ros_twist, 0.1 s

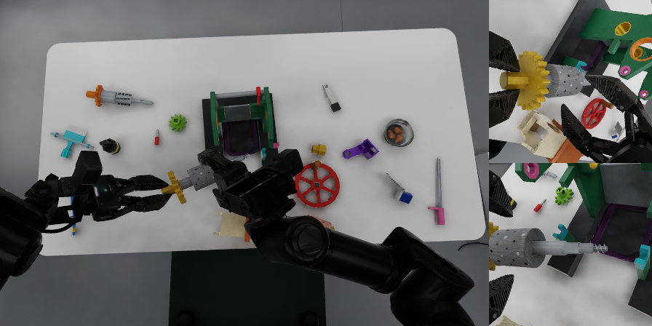R 383 86 113, 24 50 -83, -84 -32 -44, 72. L 351 182 105, 13 -76 -64, -84 -42 33, 22. Camera 284 -8 867, 17 1 -99, -3 -100 -1

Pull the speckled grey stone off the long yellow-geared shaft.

right_twist: {linear: {x: 0.015, y: 0.025, z: -0.051}, angular: {x: 0.00, y: 0.00, z: 0.00}}
right_gripper: {position: 0.072}
left_twist: {linear: {x: 0.000, y: 0.000, z: 0.000}, angular: {x: 0.00, y: 0.00, z: 0.00}}
left_gripper: {position: 0.008}
